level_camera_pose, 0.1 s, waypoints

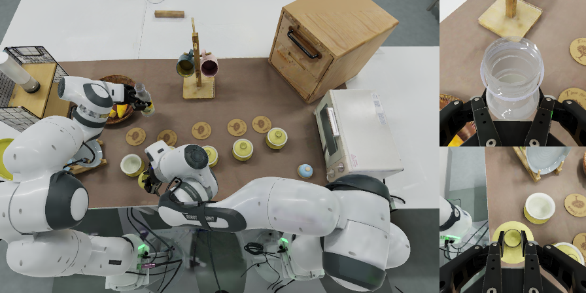R -269 844 227, -61 79 5, 8 0 100, 28. L -331 893 598, 52 76 38, 58 1 -82, 62. Camera 1025, 0 92 38, 100 0 0
R433711307439579505508500600028 L417723400552576538558501418062

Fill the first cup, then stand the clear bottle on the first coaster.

R433711307439579506509500600000 L410715379550580531554499416023
